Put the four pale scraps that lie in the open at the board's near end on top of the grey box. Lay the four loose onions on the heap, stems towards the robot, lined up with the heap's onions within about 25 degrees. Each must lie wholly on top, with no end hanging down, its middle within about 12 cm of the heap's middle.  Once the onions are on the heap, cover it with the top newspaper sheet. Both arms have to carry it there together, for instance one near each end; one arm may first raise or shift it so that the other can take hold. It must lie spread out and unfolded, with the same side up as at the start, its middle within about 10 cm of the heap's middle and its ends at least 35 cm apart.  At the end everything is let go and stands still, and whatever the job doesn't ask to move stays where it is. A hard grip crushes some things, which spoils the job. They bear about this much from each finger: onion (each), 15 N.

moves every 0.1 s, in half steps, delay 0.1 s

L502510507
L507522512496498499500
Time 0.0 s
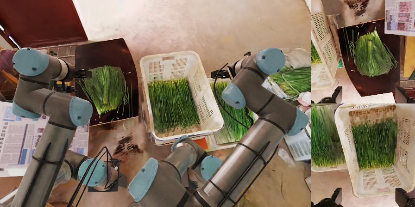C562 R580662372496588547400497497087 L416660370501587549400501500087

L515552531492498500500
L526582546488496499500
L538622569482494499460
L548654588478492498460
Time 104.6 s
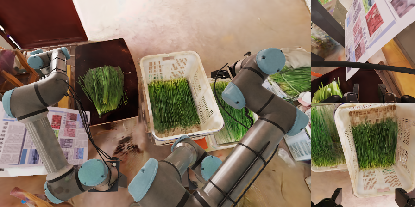C562 R580662372496588547400497497087 L348770407535572440414550509036

L612576456429556430500
L603584452431556431500
L585598451444544445500
L570610452459532459500
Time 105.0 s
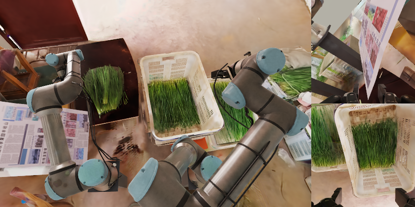C562 R580662372496588547400497497087 L361780401535541415434575509036

L547600460475520475500
L531588469487512486500
L518560480493506494500
L510538486
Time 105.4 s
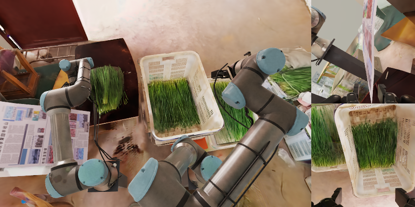C562 R580662372496588547400497497087 L366792397531528409443582506036

L506520493
L503510497
L502504499
hold
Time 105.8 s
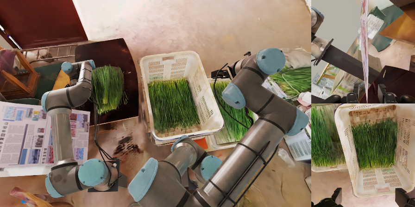C562 R580662372496588547400497497087 L367794396531528409443582506036

hold
hold
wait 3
R488506497500500502460 L502502490
R476510496500498502460 L507506481
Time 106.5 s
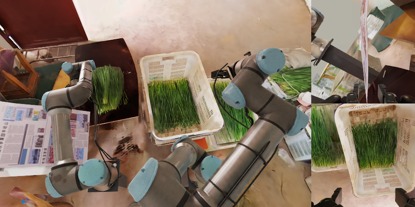C562 R580662372496588547400497497087 L367795395530527409443582506036

R441528487496496507460 L514510462
R412542482494492509490 L520514447
R367562472490490514471 L521514443
R331580466487486517485 L520514445
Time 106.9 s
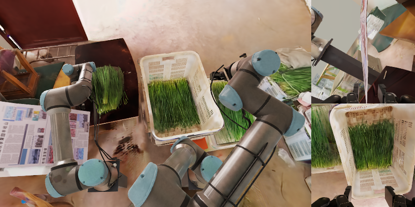C562 R572666371492589546400494495047 L369796391530527409443582505036

R304592459486484521500 L515508458500500500464
R289600455486484523500 L509504473500500500464
R279604452485482525500 L506502485500500500464
R276606449483482525500 L502500492
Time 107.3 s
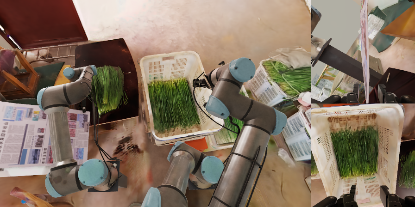C562 R549677367481590540402484489044 L370798386530527409443582505027

R272608448483482525500 L500498498502500500473
R270610448483482525500 L500498500502500500489
R270610448483482525500 L503490503502500490500
R270610448483482525500 L508482502502500482500
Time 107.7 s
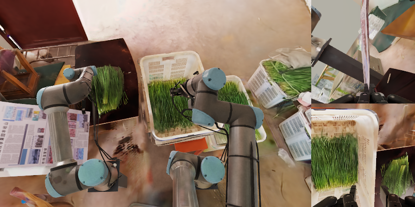C562 R521690361469590532405474483044 L371797385530527409443582506003

R268610447483482525500 L514464501504502462500
R268608445483482525500 L521448499505502446497
R268608445483482525500 L524436496507504432497
R269608444483482525500 L525430492509504424497
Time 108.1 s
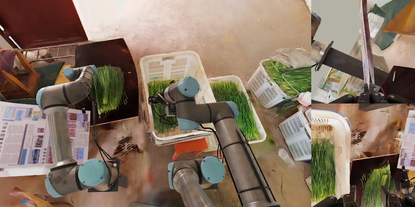C562 R494702356458588524410463479044 L373793385534523409458590507003

R269610444483482525500 L521432489512502419497
R269610444483482525500 L518436486515500417497
R269610444483482525500 L514442485519498416497
R269610444483482525500 L513444483519498416497
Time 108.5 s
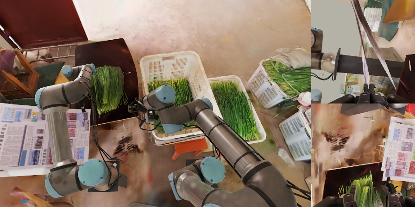C562 R466715350448584514416452475044 L375785384539516409490599513003

R270610446483482527500 L511446480521498417497
R270608446483482527500 L510446478521498417497
R276618449483482527500 L508448477521498417497
R279626450483480527500 L508448475521496417497
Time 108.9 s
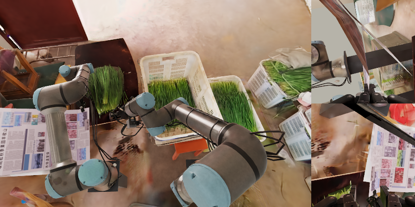C562 R439728344438579504424442473044 L377779381544509411524595521003

R294644456486484521500 L506448475521496417497
R308660460490488516500 L506448475521496417497
R339660468494492509500 L505454479518496428497
R366658474497496505500 L504462483515498440497
